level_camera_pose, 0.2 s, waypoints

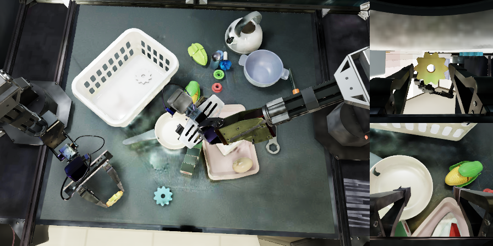R 11 788 279, -36 81 47, 61 -17 77, 64. L -197 817 56, 67 34 -66, 70 0 72, 52. Camera 848, 0 95 31, 100 0 0
R503697320464581547561483577064 L451704264567534434570500572052

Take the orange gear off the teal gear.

L451705264567534434570500572046
